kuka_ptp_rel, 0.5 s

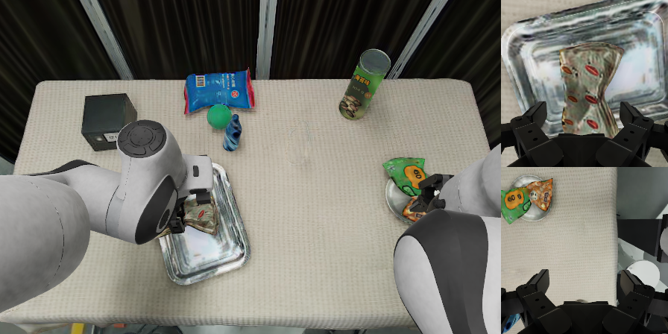R joints -1 -40 0 -153 0 113 45, 334 -254 321, 1 0 -100, -100 2 -1, 85. L joints -3 8 -8 -148 3 157 22, 434 164 78, 0 0 -100, -99 -17 0, 85. Camera 195 -2 891, 39 2 -92, 6 -100 1

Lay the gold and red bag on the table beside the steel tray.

L: PTP_REL {A1 -1.30, A2 7.94, A3 1.98, A4 1.37, A5 3.40, A6 6.88, A7 -2.96}
